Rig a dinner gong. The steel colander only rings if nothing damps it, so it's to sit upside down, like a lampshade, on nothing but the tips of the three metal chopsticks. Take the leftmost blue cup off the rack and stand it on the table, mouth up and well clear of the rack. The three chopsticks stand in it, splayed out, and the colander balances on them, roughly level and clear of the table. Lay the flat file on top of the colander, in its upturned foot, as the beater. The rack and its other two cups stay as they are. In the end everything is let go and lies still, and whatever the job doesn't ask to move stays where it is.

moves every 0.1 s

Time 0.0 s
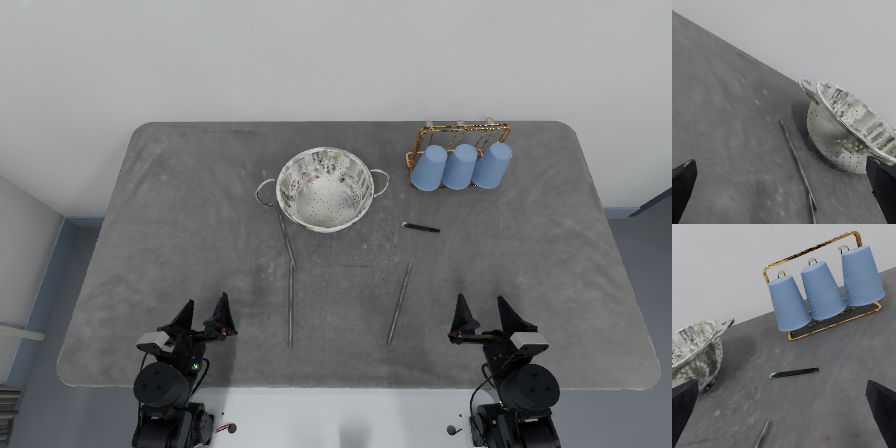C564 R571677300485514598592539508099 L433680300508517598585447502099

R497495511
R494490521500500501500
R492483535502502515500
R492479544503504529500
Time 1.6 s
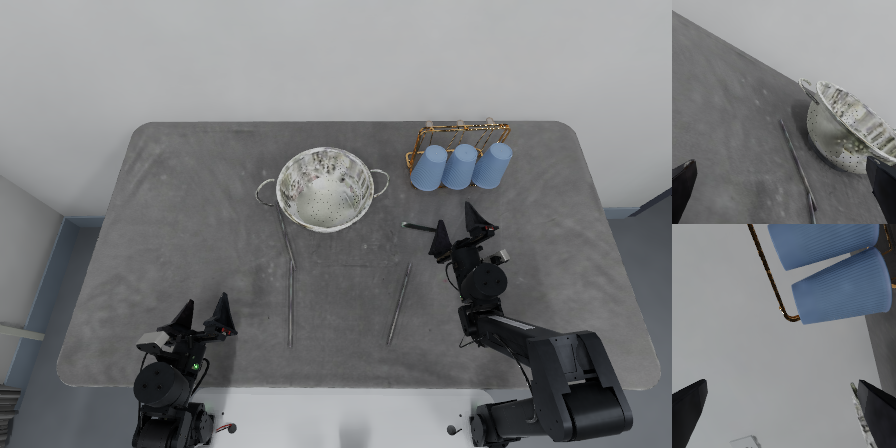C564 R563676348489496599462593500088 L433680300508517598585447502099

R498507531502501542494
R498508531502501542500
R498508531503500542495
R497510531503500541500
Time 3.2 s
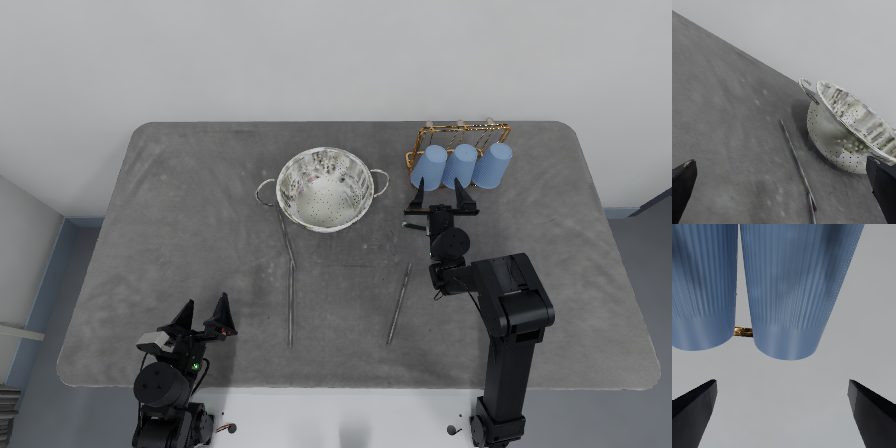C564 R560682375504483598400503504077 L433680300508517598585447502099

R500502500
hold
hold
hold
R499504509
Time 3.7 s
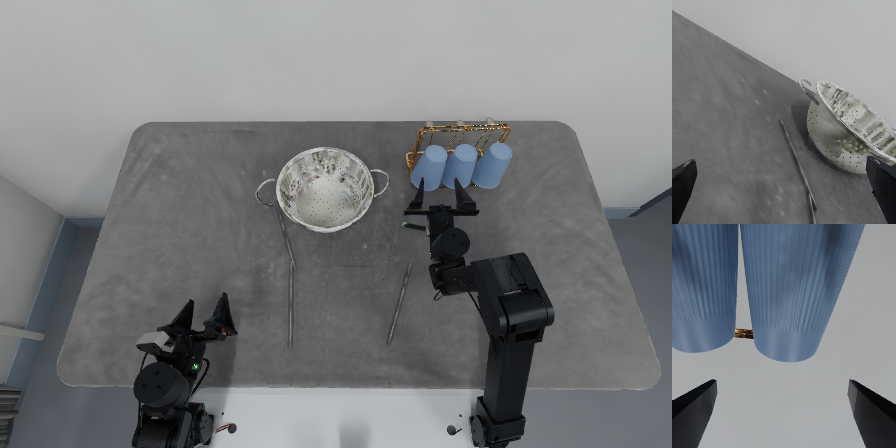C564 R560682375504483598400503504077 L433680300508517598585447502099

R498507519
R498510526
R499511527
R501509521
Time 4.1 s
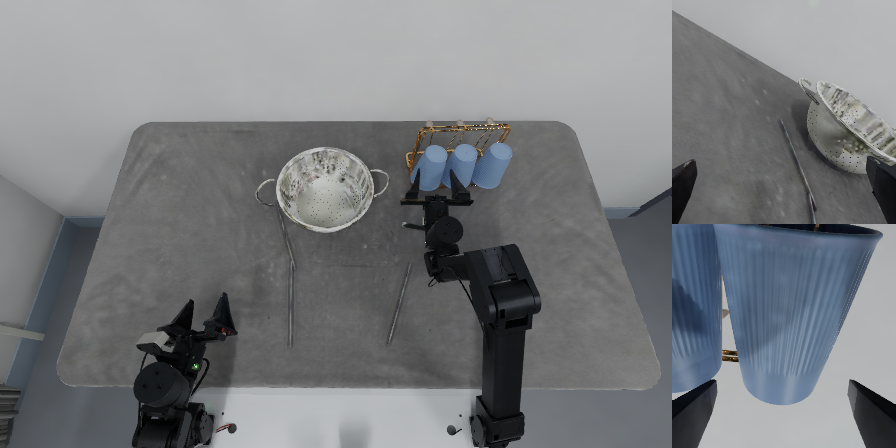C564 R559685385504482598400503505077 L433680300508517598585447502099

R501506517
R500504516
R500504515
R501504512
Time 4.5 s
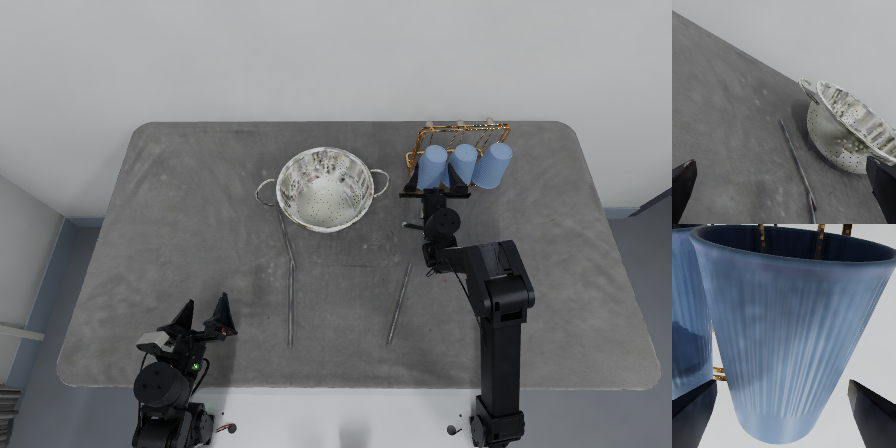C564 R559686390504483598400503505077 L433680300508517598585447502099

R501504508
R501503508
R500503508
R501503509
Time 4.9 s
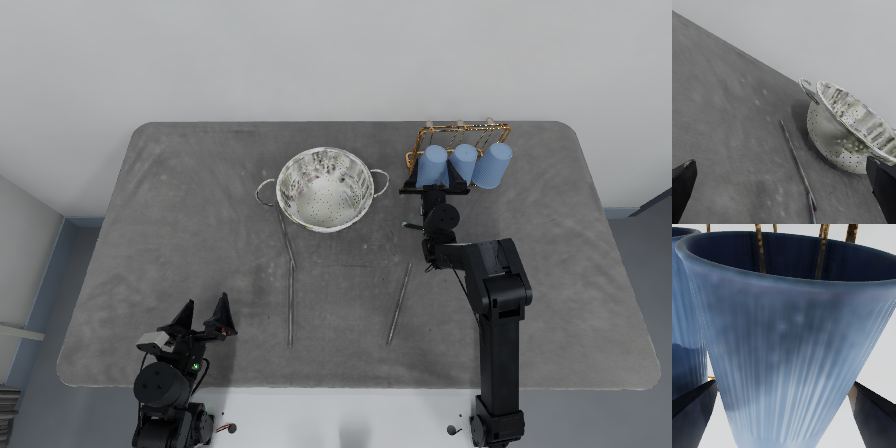C564 R559687393504483598400503505077 L433680300508517598585447502099

R501503509
R501503506
R500502502499500499476
R500502501499500499476
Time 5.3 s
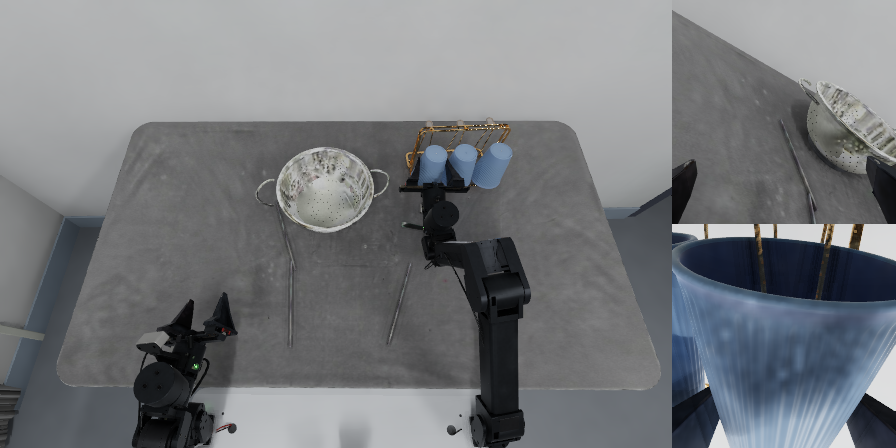C564 R559687395504483598400503505066 L433680300508517598585447502099

R500501501499500499486
R500501501499500499487
R500502501499500499487
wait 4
R501487500
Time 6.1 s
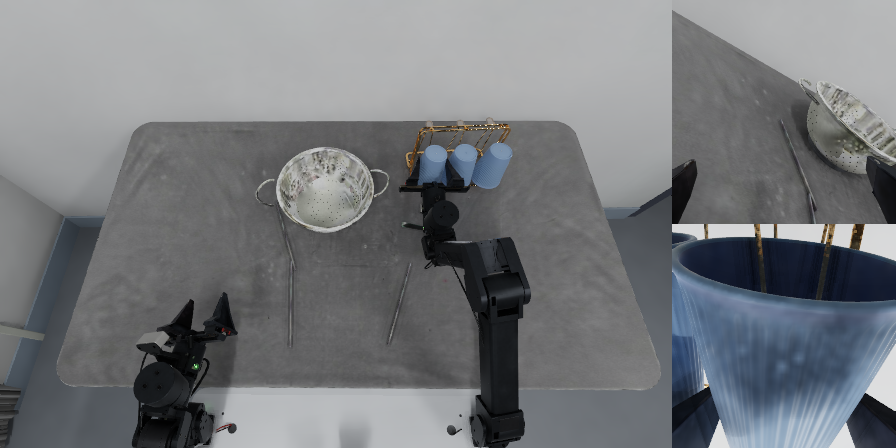C564 R559688395504484599400504505066 L433680300508517598585447502099

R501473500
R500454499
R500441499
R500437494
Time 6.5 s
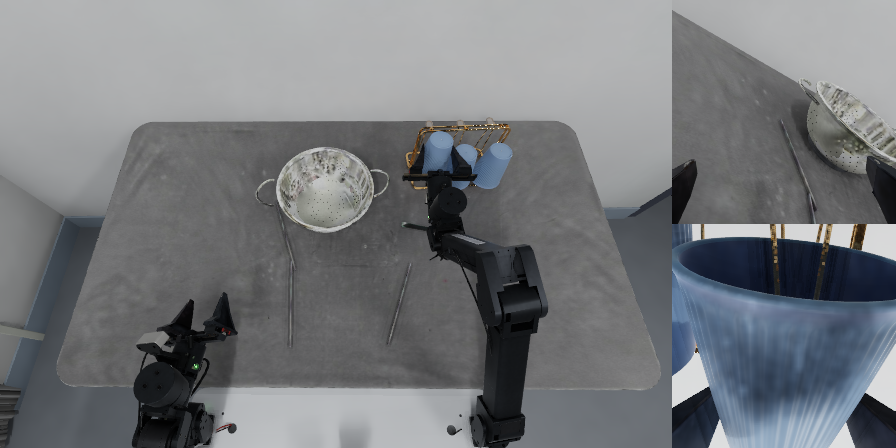C564 R559672395504485599400504505065 L433680300508517598585447502099

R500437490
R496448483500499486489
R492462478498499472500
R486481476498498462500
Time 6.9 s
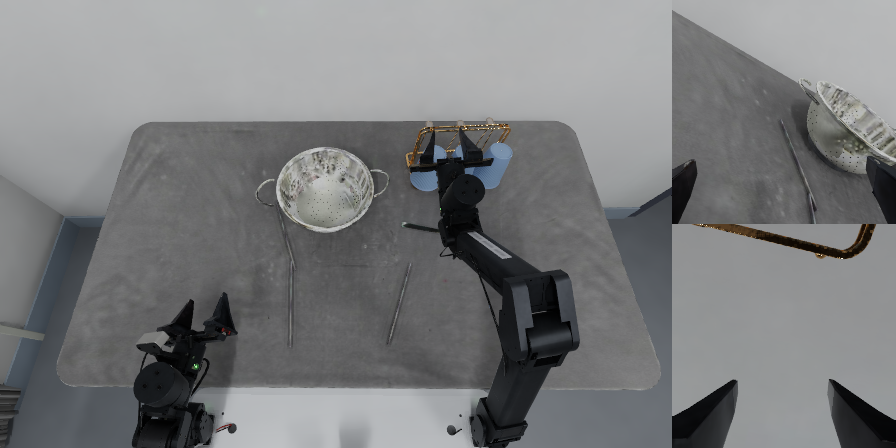C564 R559655390502485599402519504053 L433680300508517598585447502099

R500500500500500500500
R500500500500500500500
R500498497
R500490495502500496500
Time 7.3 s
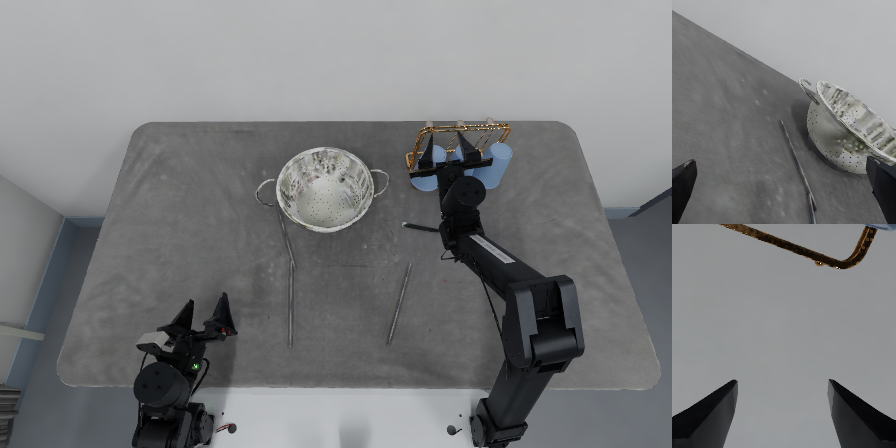C564 R558656388499488599405530503053 L433680300508517598585447502099

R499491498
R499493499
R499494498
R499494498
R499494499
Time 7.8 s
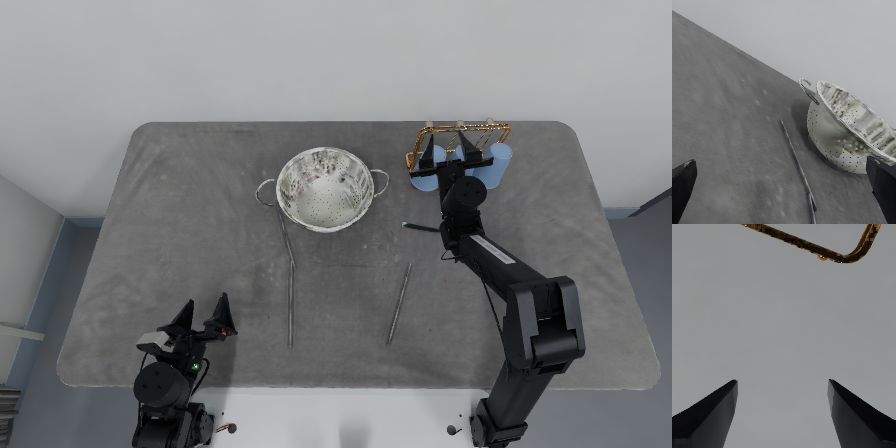C564 R558655388499487599405531503053 L433680300508517598585447502099

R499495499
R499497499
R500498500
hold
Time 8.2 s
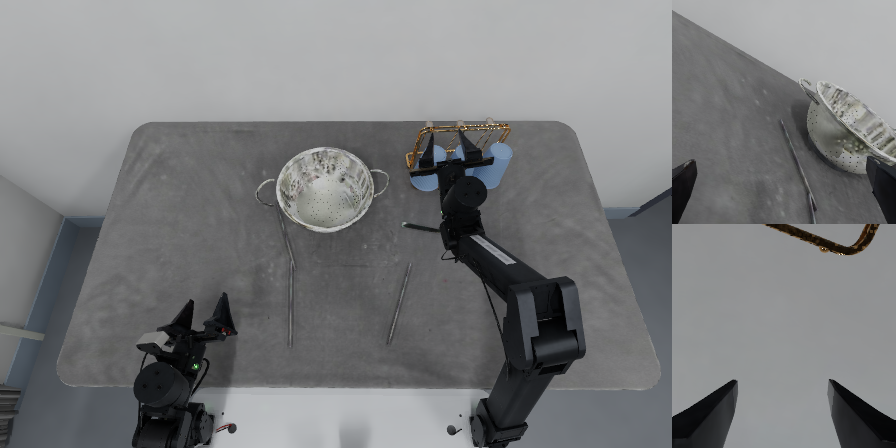C564 R558654387499486599405531503053 L433680300508517598585447502099

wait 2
R500512495500501499500
R500523491501501498500
R501538486501502500510
R502546484502502502510
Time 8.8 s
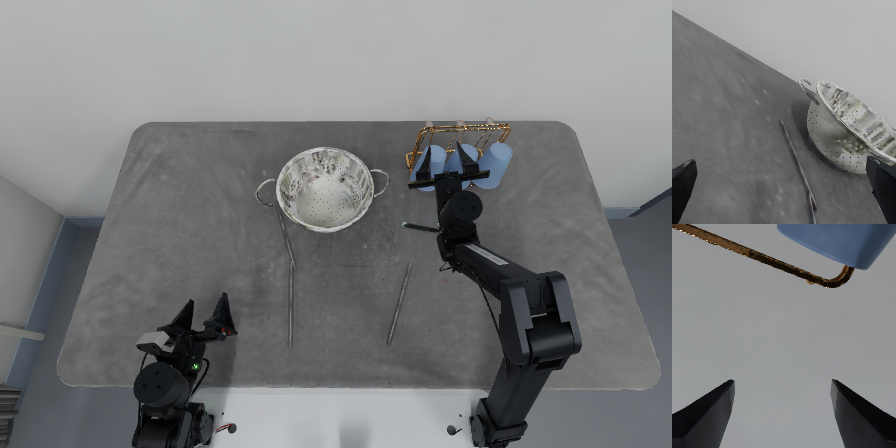C564 R558663383499485599405532504059 L433680300508517598585447502099

R503548482503501512517
R503546481503500520512
R504536484503500522510
R505527487502499520500
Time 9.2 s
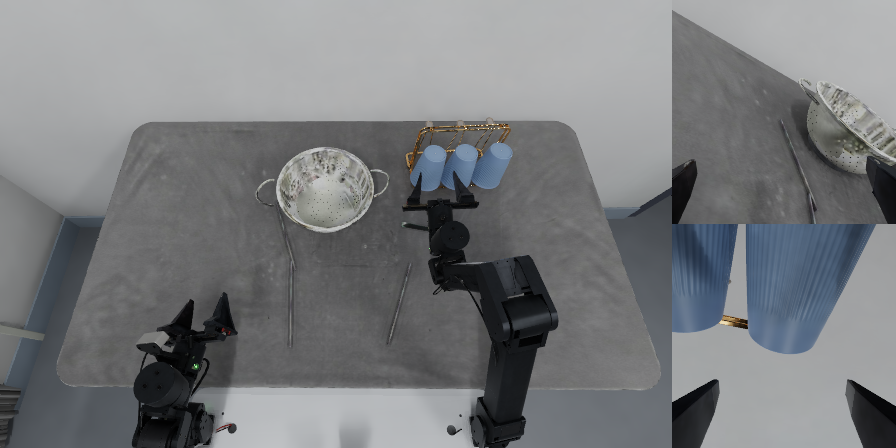C564 R558680377502483599401512504075 L433680300508517598585447502099

R504513493502499513500
R502506497501500507500
R502502499
R502504500
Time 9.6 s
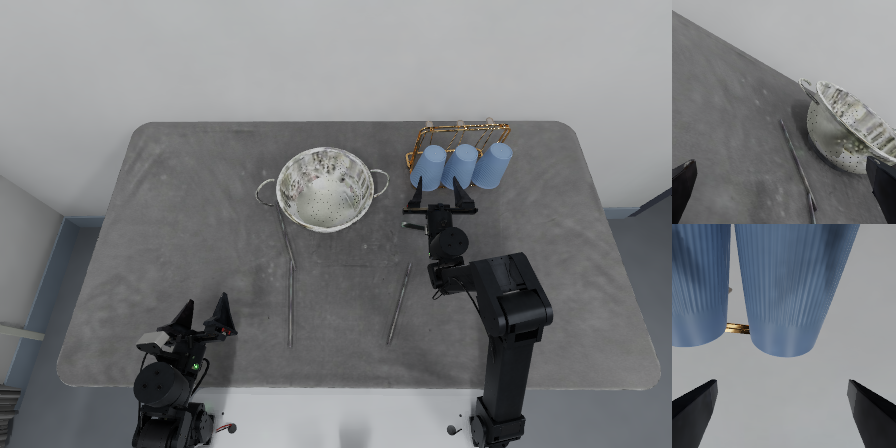C564 R559681376503482598400504504076 L433680300508517598585447502099

R501504500
R501504500
R501503500
R500503500
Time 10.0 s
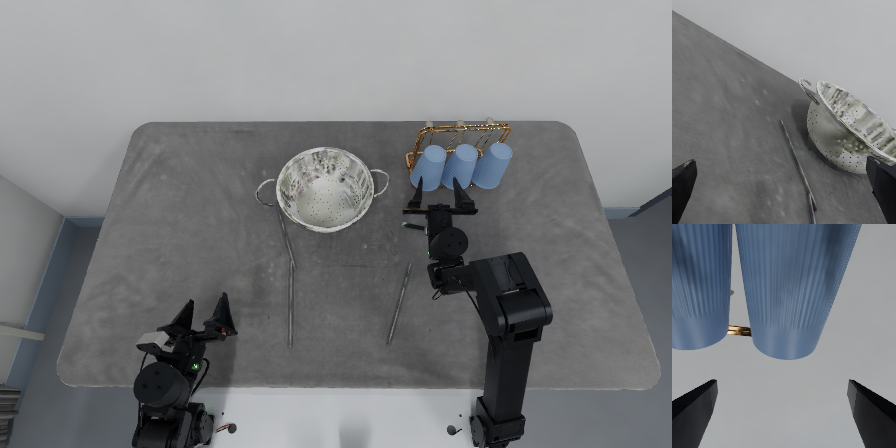C564 R559682376504482598400503504076 L433680300508517598585447502099

R500502500
hold
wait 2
R500504509
R499508519
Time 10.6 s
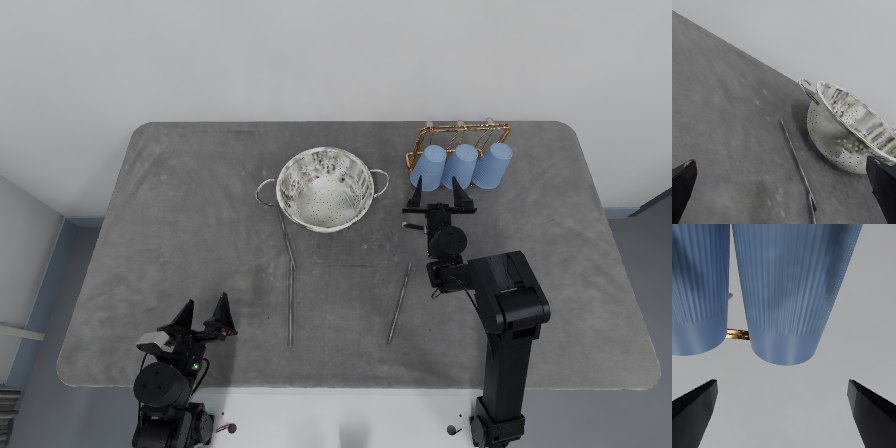C564 R559682377504482598400503504076 L433680300508517598585447502099

R499510527
R501510527
R501508522
R500505518
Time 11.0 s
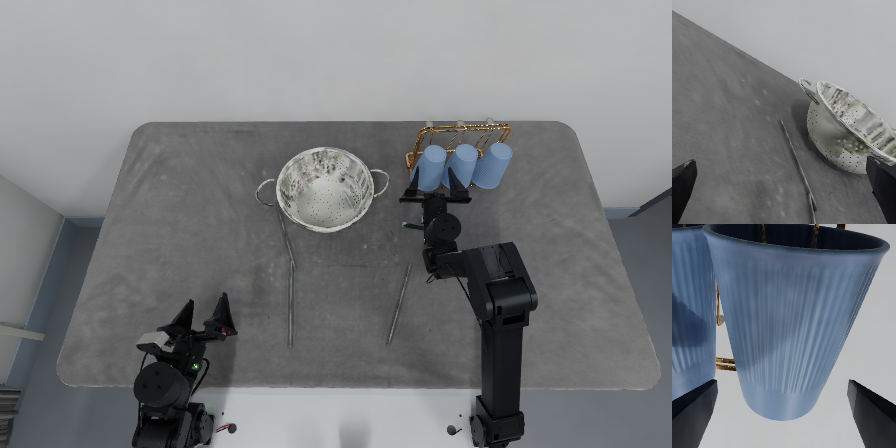C564 R559686387504482598400503505076 L433680300508517598585447502099

R500503516
R501503514
R501503512
R501502509
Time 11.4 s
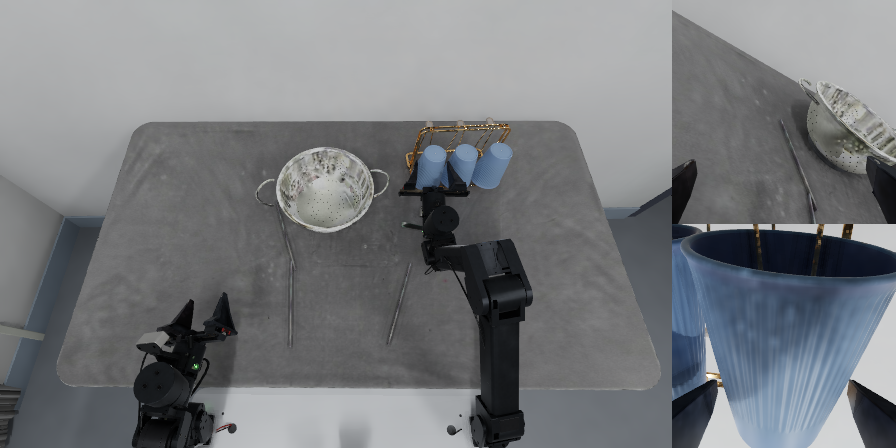C564 R559687392504482598400503505076 L433680300508517598585447502099

R500502507
R501502508
R501502509
R501501509
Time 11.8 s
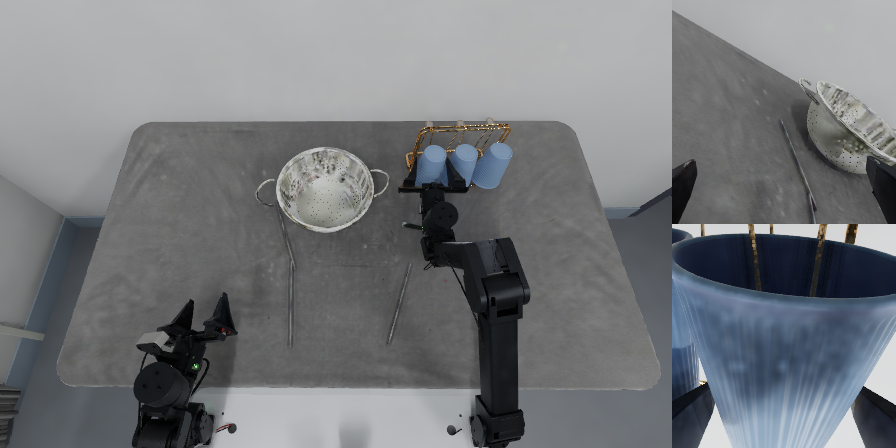C564 R559687395504482598400503505076 L433680300508517598585447502099

R501502505
R501502502499500499476
R501501501499500499476
R501500501500500499486
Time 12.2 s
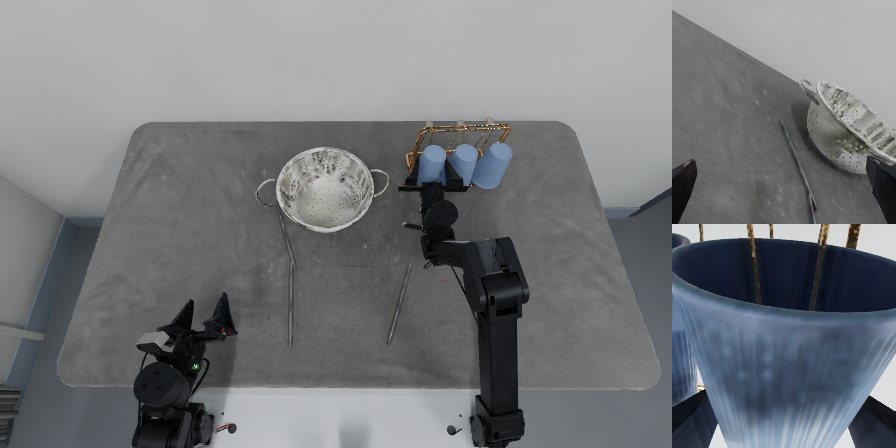C564 R559688395504483598400503505066 L433680300508517598585447502099

R500500501500499499487
R501500501500500499487
hold
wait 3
R500489500
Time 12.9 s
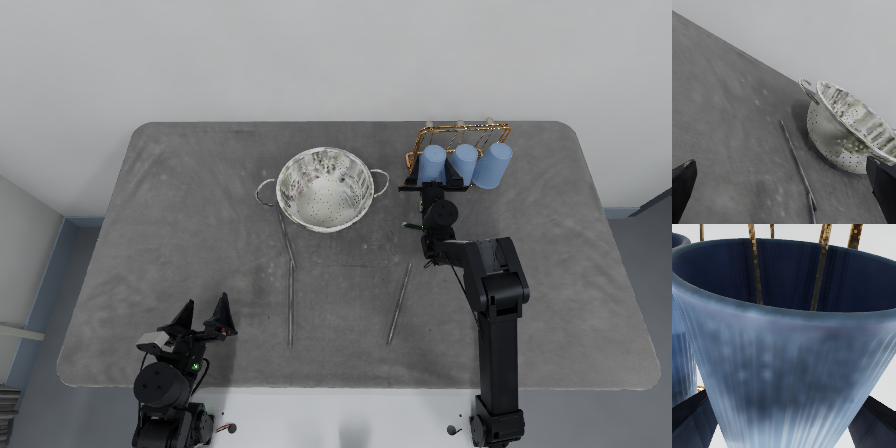C564 R559688396504483599400504505066 L433680300508517598585447502099

R500479500
R500465499
R500455498
R500453498
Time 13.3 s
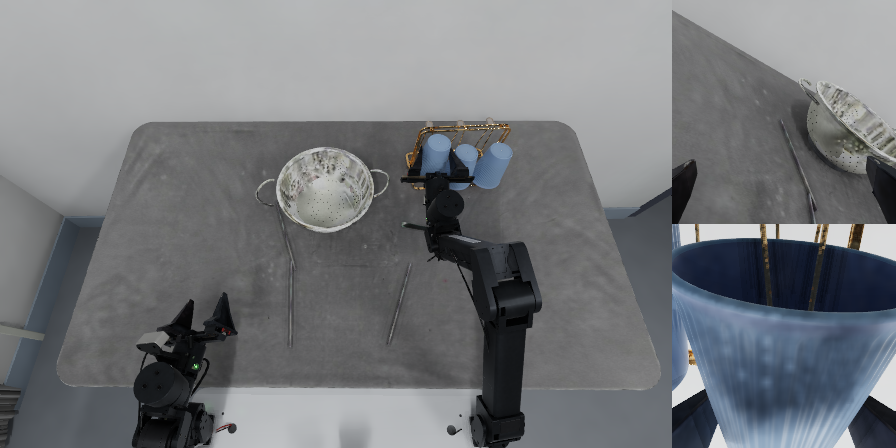C564 R559675396504483598400504505066 L433680300508517598585447502099

R500455498
R499451493
R499446489500499499490
R494455483499499484490
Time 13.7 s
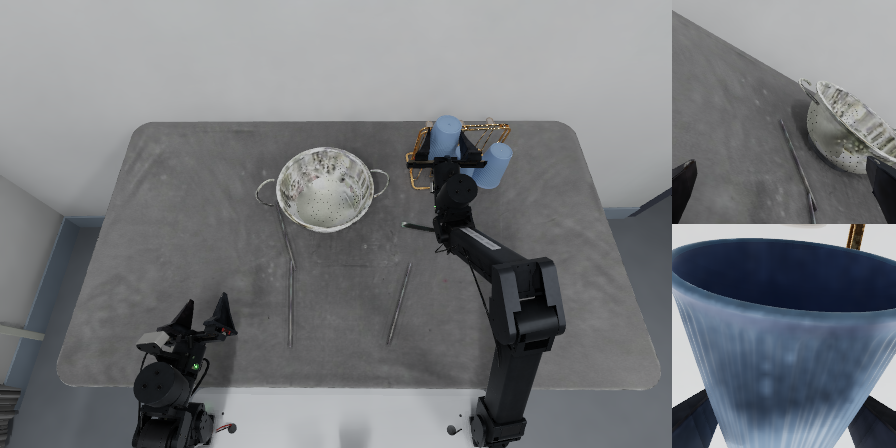C564 R559657393504483598400507505066 L433680300508517598585447502099

R488470479497499469490
R482487477496498460490
R480492475497498458490
R479498474499498457490
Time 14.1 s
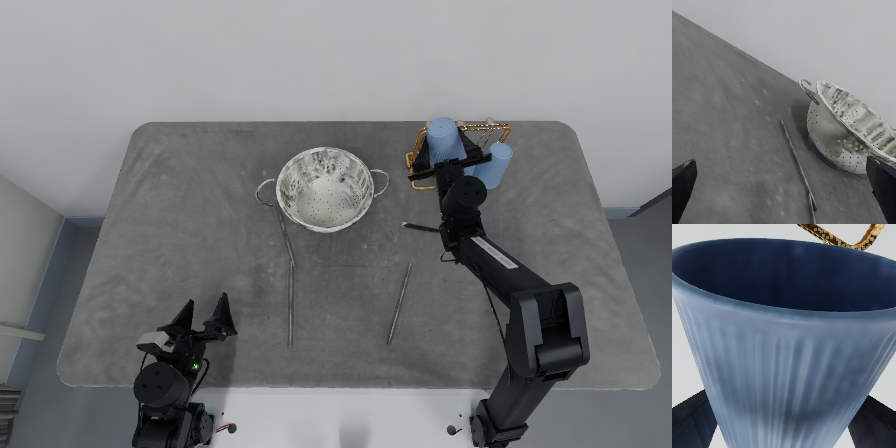C564 R554653384495488599414551501066 L433680300508517598585447502099

R480501474500498457490
R480505474501498457490
R480508474501498457490
R481511474502497457490
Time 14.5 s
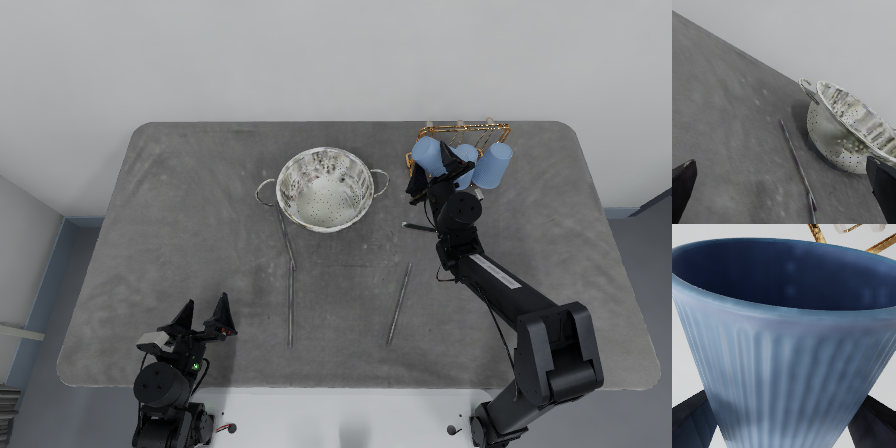C564 R547657375486494599452588498066 L433680300508517598585447502099

R482512474503497457490
R482514475504497457490
R482515475505497457490
R482515475505497457490
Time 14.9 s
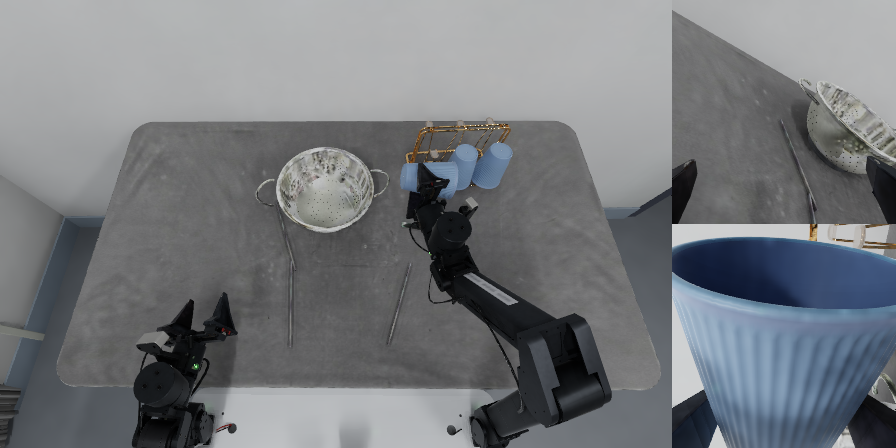C564 R541665366480501598496600498066 L433680300508517598585447502099

R483515475506497458490
R483517475506496458490
R484519475506496458490
R483519475507496458490
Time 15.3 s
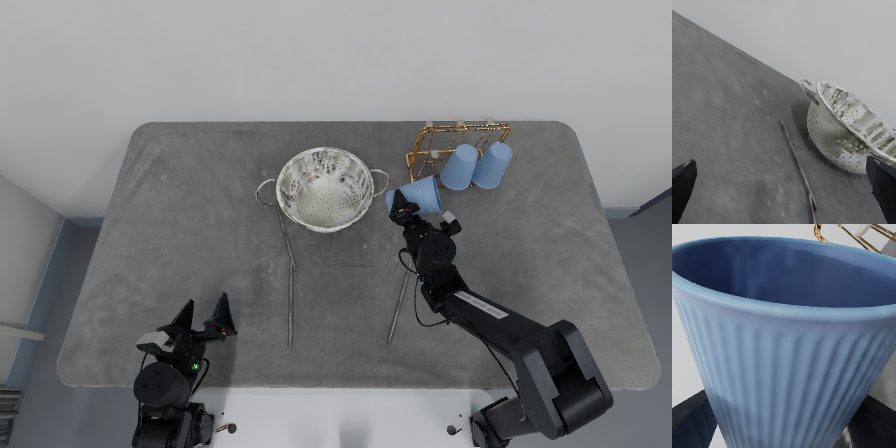C564 R534676355475510596553585505066 L433680300508517598585447502099

R483519476507496458490
R481521475507495458490
R480524475507495459490
R477527473507494459490
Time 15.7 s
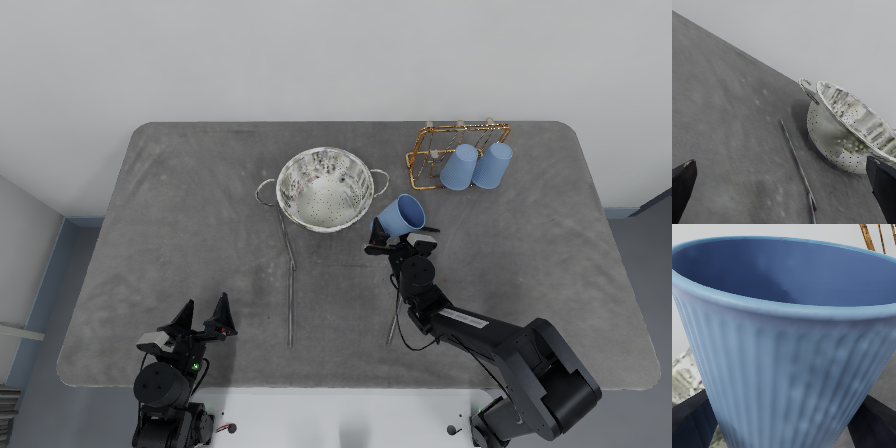C564 R527687345474518595587546515066 L433680300508517598585447502099

R476527471507494459490
R471531468506494461490
R467534465506494463490
R472529470505497476490
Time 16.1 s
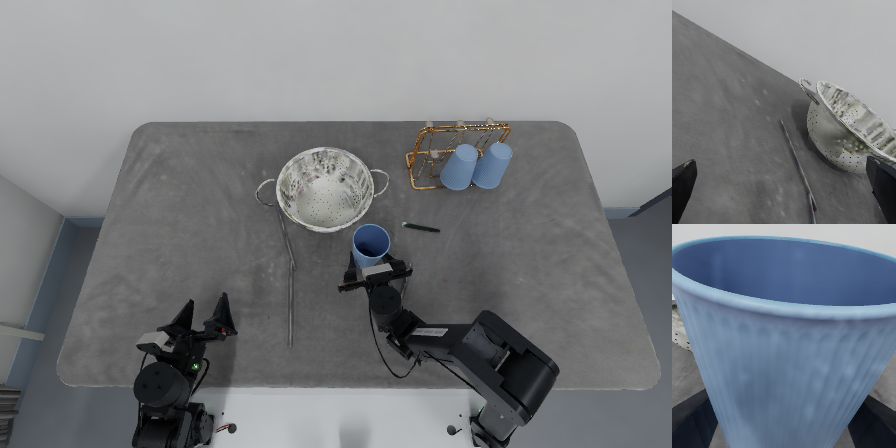C564 R514701332474525593596500527066 L433680300508517598585447502099

R480521477504500489490
R491507489503502498490
R498498497502502501490
R501493501502501502490
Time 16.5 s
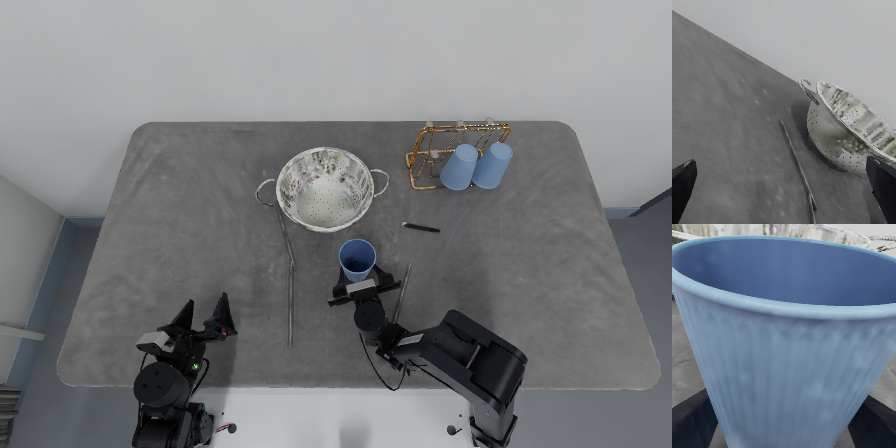C564 R511706328475525594596492527066 L433680300508517598585447502099

R501495501
R500495501
R500496500
R500497500
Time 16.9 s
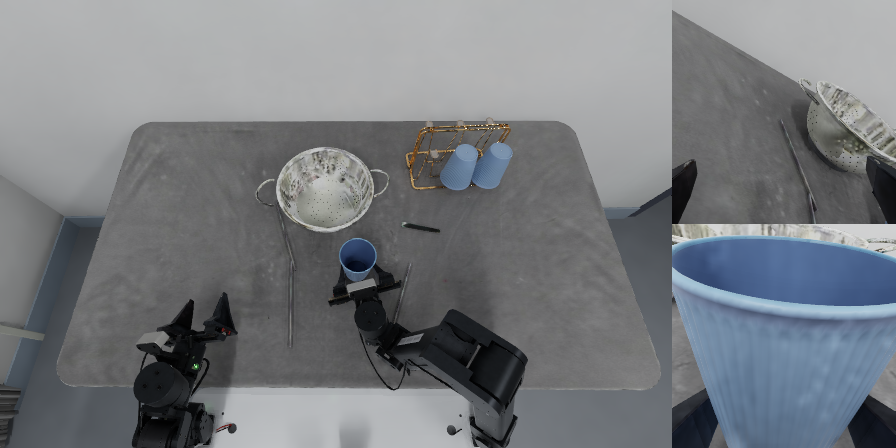C564 R511705328476525594596493527066 L433680300508517598585447502099

R500497500
hold
hold
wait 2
R500504500
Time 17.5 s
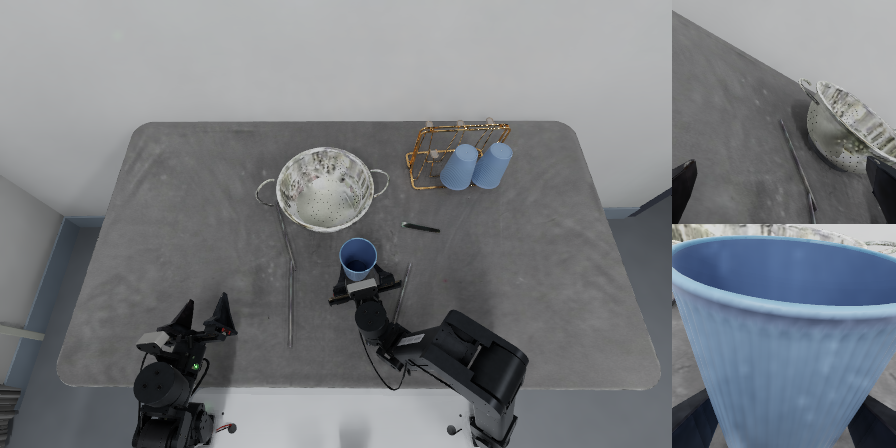C564 R511705328475524594596494527066 L433680300508517598585447502099

R500508500
R500511499
R500511499
R500510500
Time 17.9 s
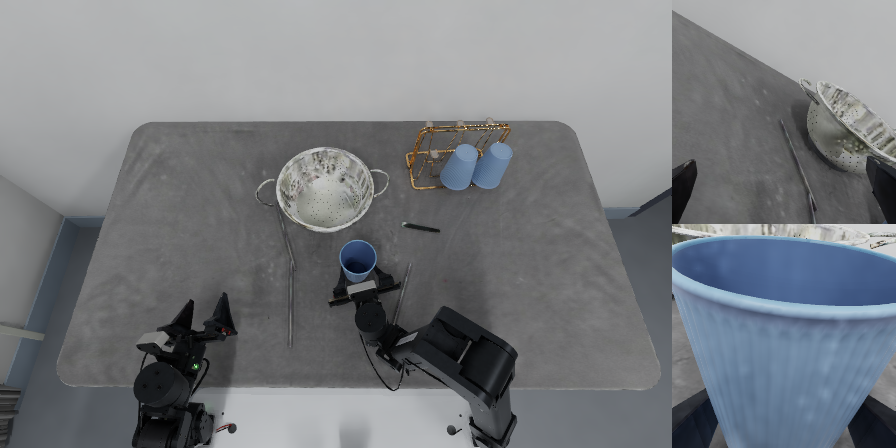C564 R511708328475524594596494527066 L433680300508517598585447502099

R500509500
R500508500
R500508500
R500507500
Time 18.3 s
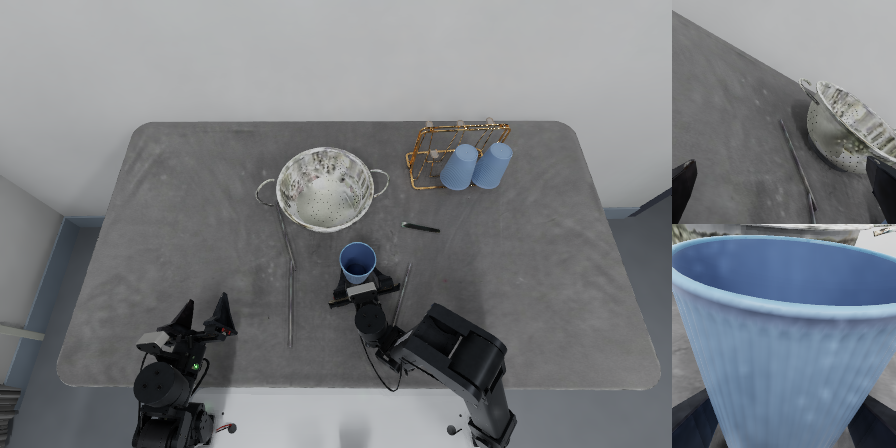C564 R511711328475524594596494527066 L433680300508517598585447502099

R500504500499500500522
R500502501499500500522
R500502500499500500515
R500502500
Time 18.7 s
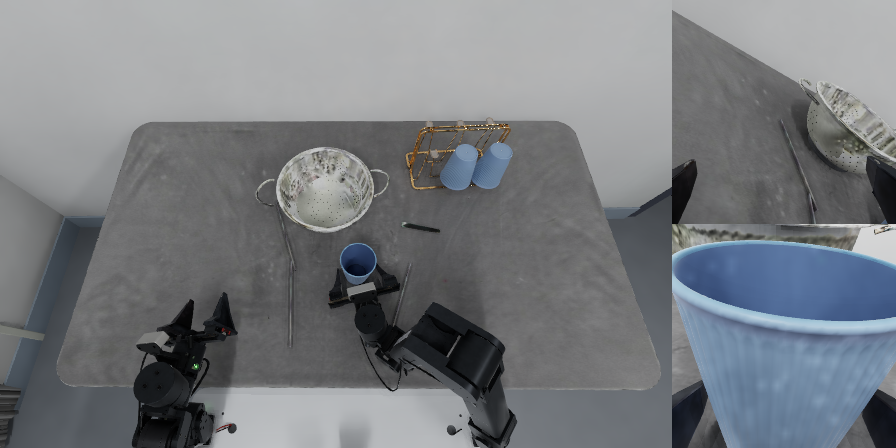C564 R511711328475524594596494527086 L433680300508517598585447502099

R500503500
R500502500
hold
hold
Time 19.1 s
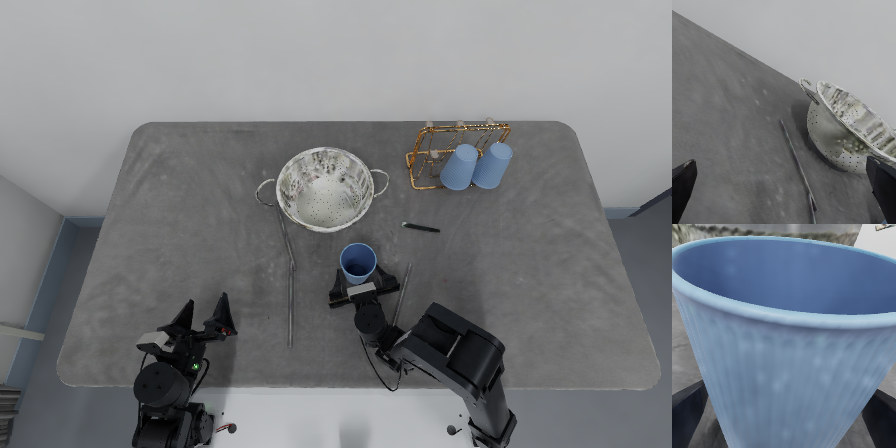C564 R511711328475525594596494527086 L433680300508517598585447502099

hold
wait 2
R502497492 L507503503492502503500
R504493483 L515507506484504506500
R506486472 L524511510475507511492
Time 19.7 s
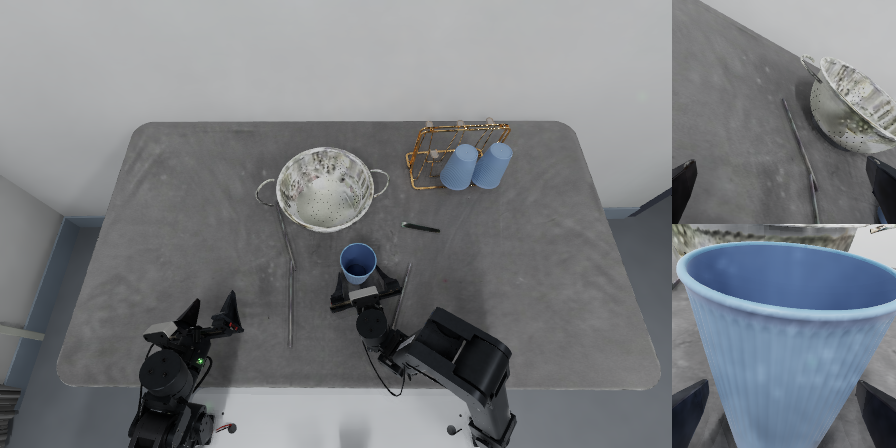C564 R512710325475525594596494527086 L436682301511528595587450505099

R508482466500500499500 L528515513470507514492
R516470466502493490500 L531520515467508515478
R522461468504486482500 L531523515467508515481
R524457481507480476500 L533526516467508514472
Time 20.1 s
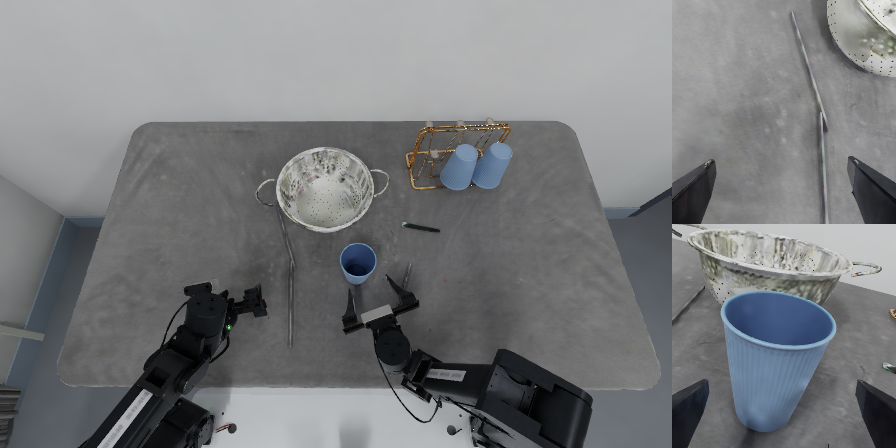C564 R519695312467524591591483537086 L450690308512571569596473511073

R524461491509476472500 L535527517466509514480
R523467506511475471491 L537529519466509514468
R518473514513474471491 L539531518466510514477
R515478525515473473488 L532528513472508512482
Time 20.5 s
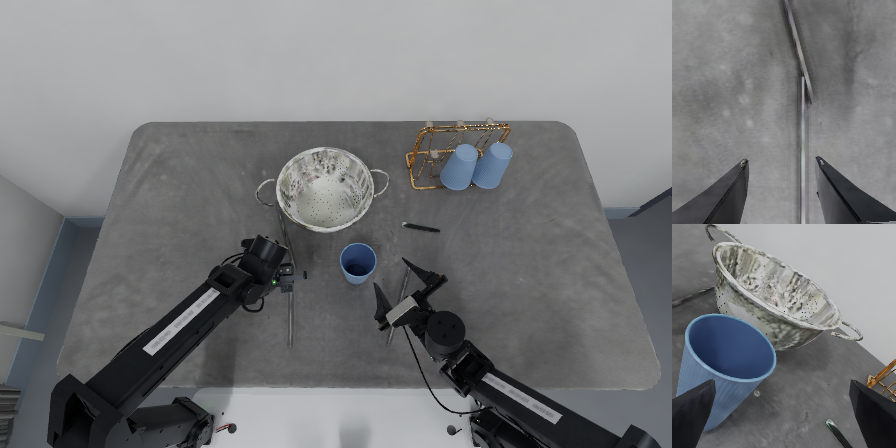C564 R529681317450524583567450555077 L465701317503594533600494506037

R512479531518472476493 L522522507478506510492
R510484540521472477489 L510511501487504506495
R509486547524472478492 L503505497494502503500
R509490553527473481489 L500501496
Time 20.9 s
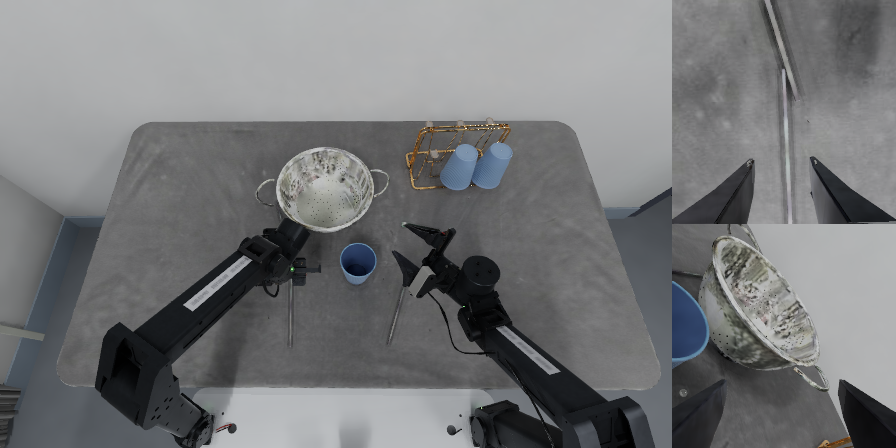C564 R535676335432522570531423555064 L468705319498598519600501503032

R508493556528474483492 L500501498
R507498556528476485489 L500501498
R507502557528478486492 L500501498
R508507556528479488488
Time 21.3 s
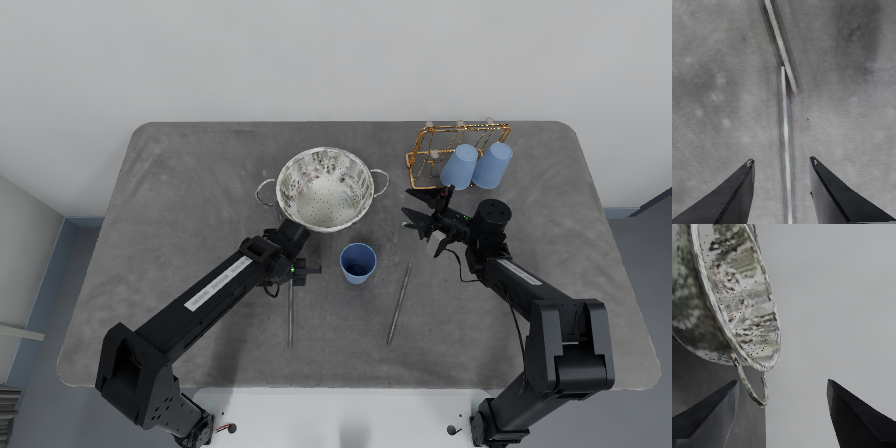C564 R538675360417514554504405530050 L469705318498598518600502502032

R508511556528480489491
R506512544524483492495
R504512533519487494500
R501508516511492497500
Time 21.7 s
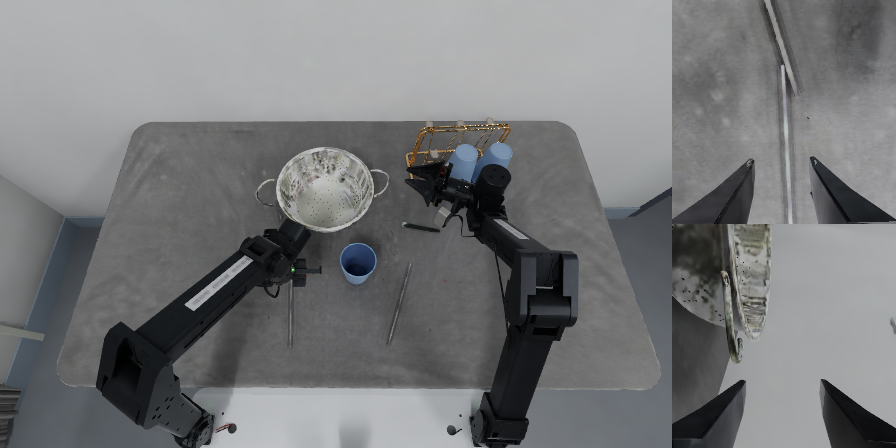C564 R541679377409508541492400501043 L469705318498598518600502502032

R500505504504496498500
R499503499
R499503500
R499503500
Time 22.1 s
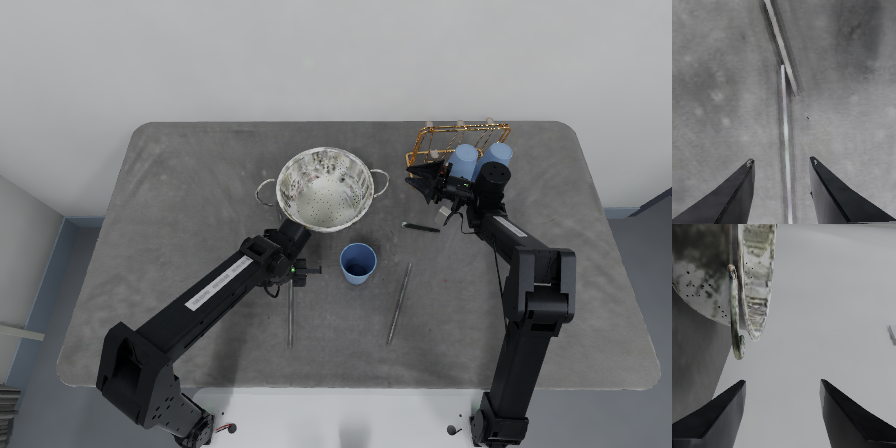C564 R541679377408508539491400498043 L469705318498598518600502502032

R499503500
R499503500
R499502500
hold
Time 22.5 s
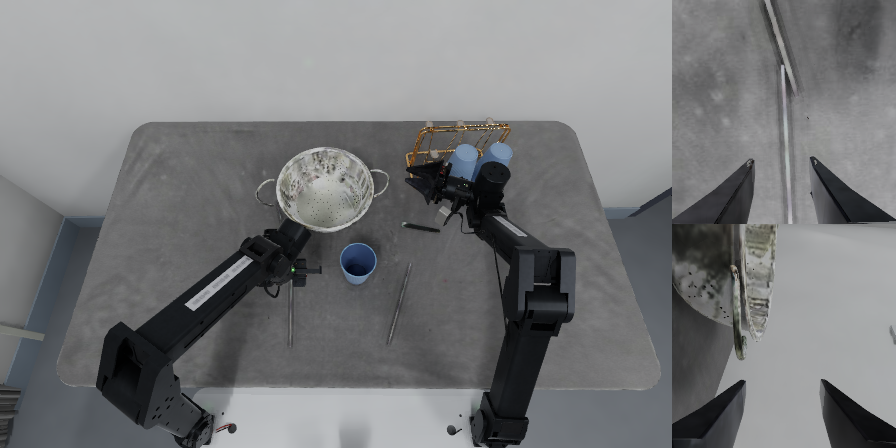C564 R541679377408508539491400499043 L469705318498598518600502502032

hold
hold
L501512499500498500500
L502521498500496500500
L502522498500496500500
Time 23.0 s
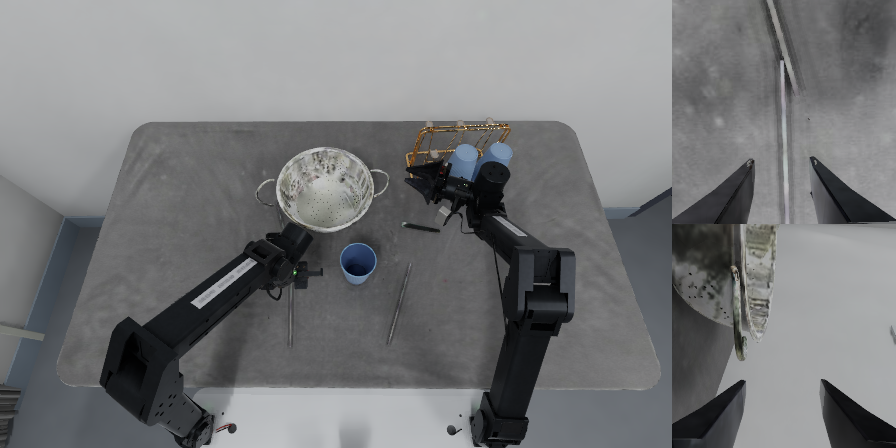C564 R540679377408508539491400499043 L469710317497598517600502504032

L501518500501497499500
L500516501
L500514501
L500511501500498500500
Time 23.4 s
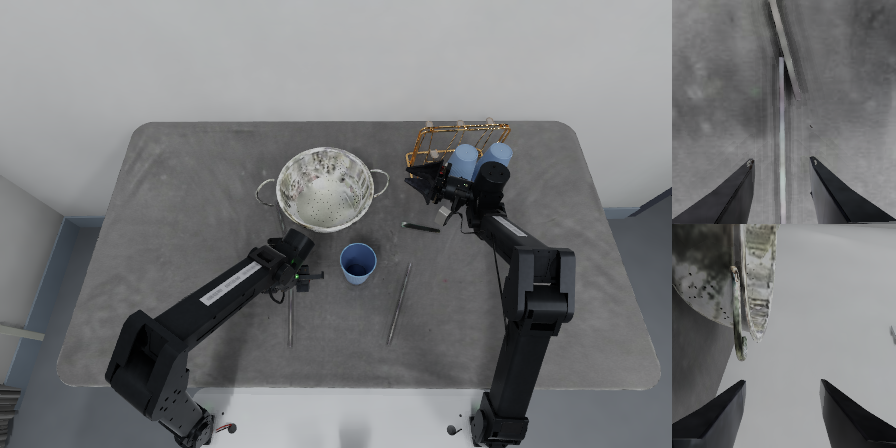C564 R540679377408508539491400499043 L470715317498598518600501506032

L500510501
L499508500
L499508499
L499508500
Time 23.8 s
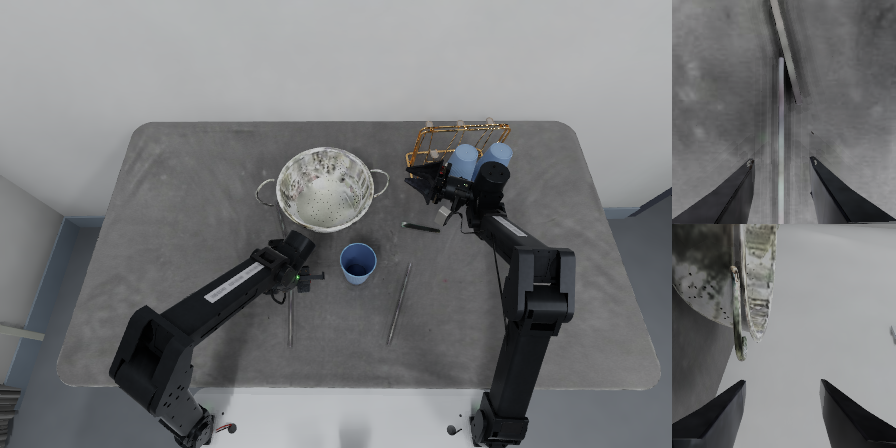C564 R540679377408508539491400499043 L470718317497598518600501508032

L499509500
L499506500
L499504500500500500469
L499503499500500500469
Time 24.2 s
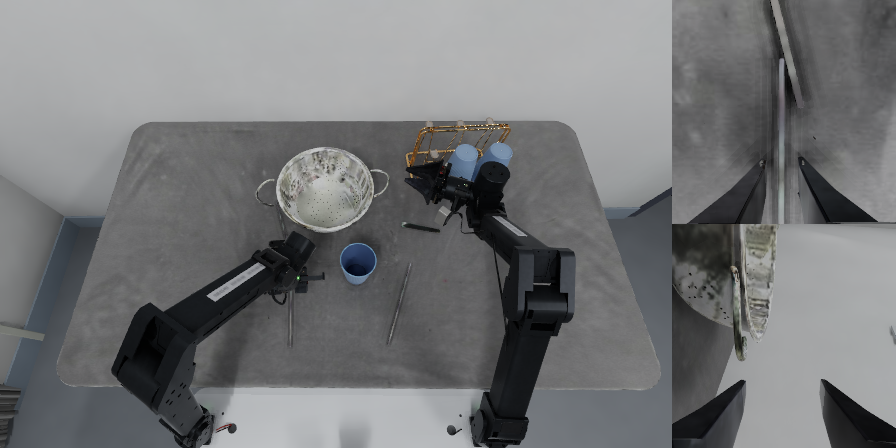C564 R540679377408508539491400499043 L469719318497598518600502508011

L499502499500500500483
L500503498
L500503498
L500502498
L500502498
